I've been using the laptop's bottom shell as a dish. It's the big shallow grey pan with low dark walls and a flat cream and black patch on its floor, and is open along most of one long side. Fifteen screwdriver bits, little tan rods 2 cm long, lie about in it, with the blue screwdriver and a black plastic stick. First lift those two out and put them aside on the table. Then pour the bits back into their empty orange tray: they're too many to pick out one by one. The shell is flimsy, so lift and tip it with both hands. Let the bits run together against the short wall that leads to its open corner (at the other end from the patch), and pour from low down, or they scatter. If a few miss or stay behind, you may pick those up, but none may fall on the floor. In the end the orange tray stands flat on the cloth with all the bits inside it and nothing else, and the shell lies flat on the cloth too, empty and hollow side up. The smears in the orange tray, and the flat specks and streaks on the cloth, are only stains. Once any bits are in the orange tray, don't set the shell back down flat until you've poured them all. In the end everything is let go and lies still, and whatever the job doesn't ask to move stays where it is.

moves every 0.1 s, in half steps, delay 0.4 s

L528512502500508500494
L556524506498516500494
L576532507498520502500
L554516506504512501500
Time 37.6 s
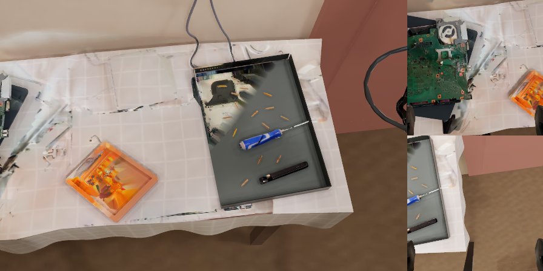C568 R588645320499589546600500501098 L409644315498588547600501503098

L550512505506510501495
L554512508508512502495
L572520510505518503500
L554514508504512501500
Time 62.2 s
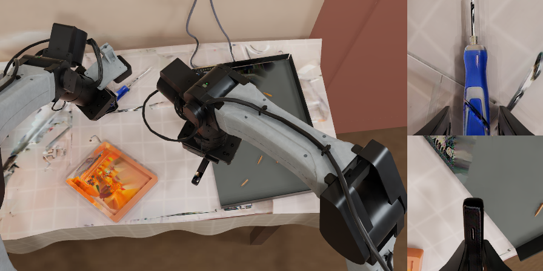C568 R505700318501600498592499460013 L452715352528592526570499428039

R480546496498482498490
R483544494498486500490
R484538497500488500490
R489538495500490500490
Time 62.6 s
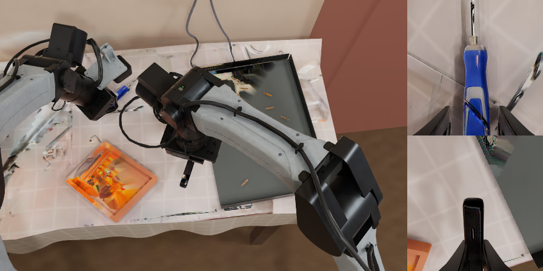C568 R499704318502600498596498474013 L452715352528592526570499428039

R489536495500492500490
R489534495500492500490
R489532495500492500490
R489530495500492500490
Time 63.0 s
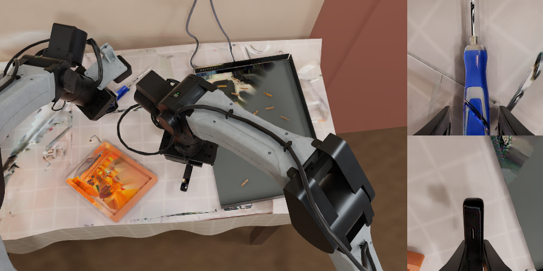C568 R498709318502600497598497480013 L452715352528592526570499428039

R489530495500492500490
R491526494
R491522494
R491516494
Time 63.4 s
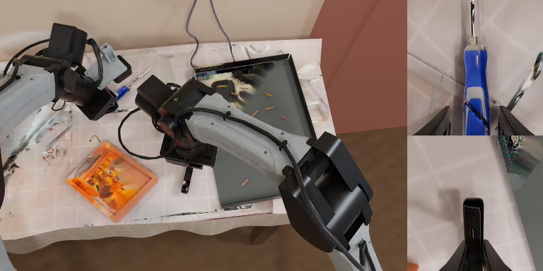C568 R498713318502600497598497482013 L452715352528592526570499428039

R491514494
R491512494
R494512492
R494512492
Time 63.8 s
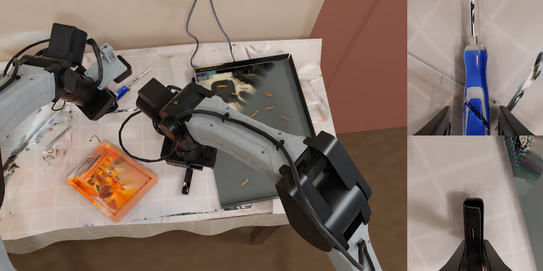C568 R498715318502600498599498484013 L452715352528592526570499428039

R494512492
R494512492
R494512492
R494512492
R494510492
R495508495
R498504500
R500500502
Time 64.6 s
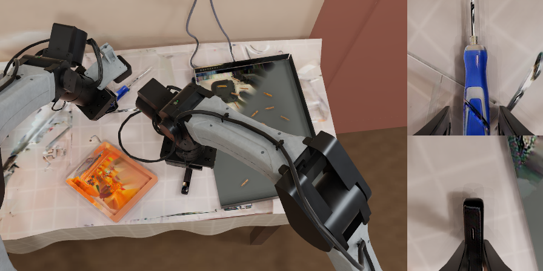C568 R497715318502600498599498484013 L452715352528592526570499428039

hold
hold
R500500500500502500518 L500468500
R500500500500502500518 L500438500
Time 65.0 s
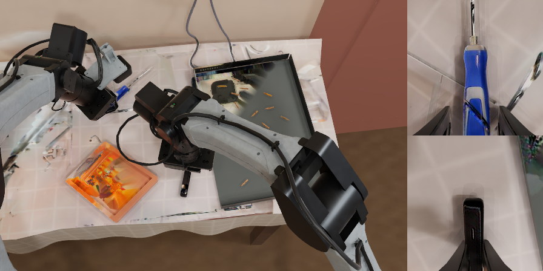C568 R496716317502600497599497485013 L452715352528592526570499428039

R500500500500502500515 L500412500
L499428496
R508454502506500501500 L518436492498488498500
R518408502510498500500 L539448490497474497500
R539390507518494500500 L554468496498464498500
R554374514528492504500 L558478505503460497500
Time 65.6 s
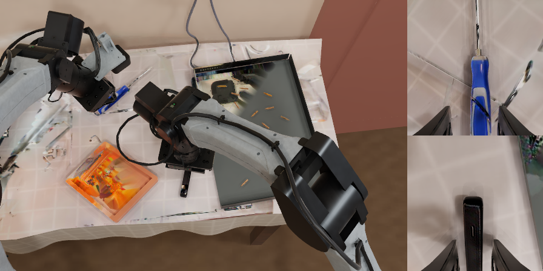C568 R496716317502600497599497485029 L452706355528592529570501428039

R561380520534490505500 L547490510505458497500
R577420521534488504500 L538498521507454497500
R587456532536488502500 L539500525511454498500
R590476537536488502500 L543502528511456496500
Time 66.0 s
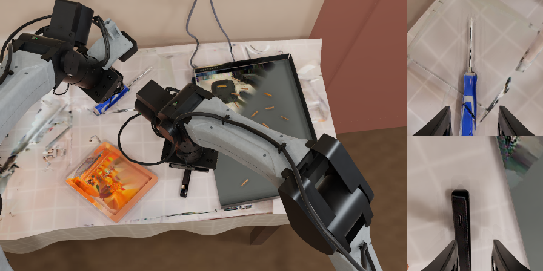C568 R499710317504600501599496487029 L459697354527591532575501434039

R582474545542488505500 L547504529511456496495
R573464551547486510500 L544508532511454496495
R568460554549484511500 L542518532509454498500
R569460557551484511500 L542528530508454500500
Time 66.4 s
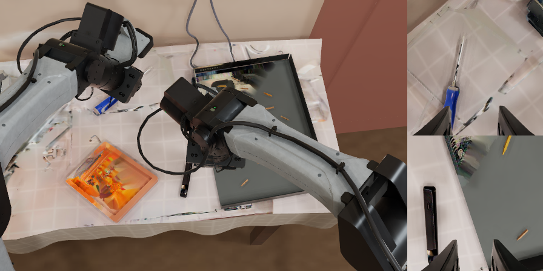C568 R512701317504599513600497492029 L468696355522590539585502448039

R569462558551484509500 L541530528506454499500
R569462557549484509500 L539528527508454500500
R567460556550482507500 L539524527508452500500
R567458558552482507500 L537526525508452500500
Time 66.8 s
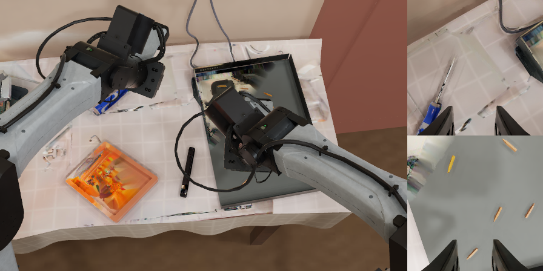C568 R528701319503596528600497497029 L477693358517586547593502464035

R565458556552482507500 L536528522506454501500
R565458556552480507500 L533536518505454503495
R558456554551478509500 L529540515503454505495
R550454552551478509500 L524542512503456505500
